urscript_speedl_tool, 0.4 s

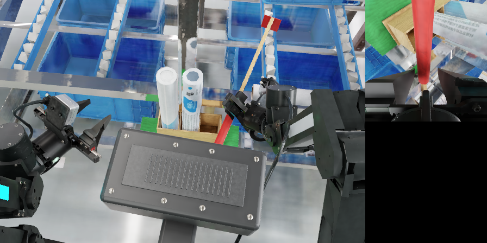R 124 822 411, -45 68 59, -67 -69 28, 42. L -180 678 333, 60 25 76, -79 1 61, 55. Camera 767, 0 91 42, 100 0 0

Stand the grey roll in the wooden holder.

speedl(in_tool([0.003, -0.002, -0.033, 0.00, 0.00, 0.00]), a=5) # right
rq_move(125) # right
speedl(in_tool([0.000, 0.000, 0.000, 0.00, 0.00, 0.00]), a=5) # left
rq_move(91) # left
